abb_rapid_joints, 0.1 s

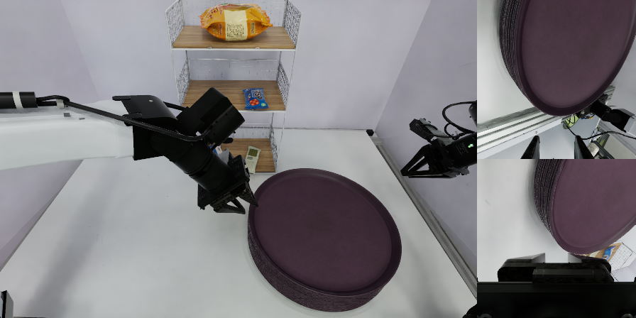R joints -17 93 79 -69 -36 -28, 328 -398 193, 25 53 -81, -29 84 46, 29. L joints -56 103 91 -45 18 -71, 211 -13 209, 2 -59 -81, 16 -80 58, 29. Camera -84 5 589, 75 0 -66, 1 -100 1
T_ROB_R: MoveAbsJ [-17.1,93.3,79.0,-69.0,-35.5,-27.5], vmax, fine, tool0;
T_ROB_R: g_MoveTo 28.9;
T_ROB_L: MoveAbsJ [-56.3,103.1,91.2,-45.1,18.4,-71.1], vmax, fine, tool0;
T_ROB_L: g_MoveTo 28.5;

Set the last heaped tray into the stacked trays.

T_ROB_R: MoveAbsJ [-17.6,95.2,83.1,-76.6,-36.5,-28.2], vmax, fine, tool0;
T_ROB_R: g_MoveTo 28.1;
T_ROB_L: MoveAbsJ [-54.9,103.8,94.2,-53.0,19.0,-72.7], vmax, fine, tool0;
T_ROB_L: g_MoveTo 28.4;
